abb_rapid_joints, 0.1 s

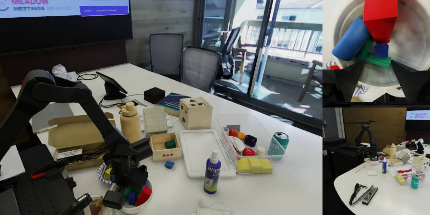R joints -11 134 65 -19 -6 44, 352 -52 38, 6 9 -99, -82 -57 -10, 66. Camera 126 -509 638, 59 66 -46, 74 -67 -1
MoveAbsJ [-11.3,133.8,64.8,-18.6,-6.1,43.9], vmax, fine, tool0;
g_MoveTo 66.0;

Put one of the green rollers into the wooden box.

MoveAbsJ [-11.3,134.1,65.1,-18.6,-6.0,44.1], vmax, fine, tool0;
g_MoveTo 61.3;
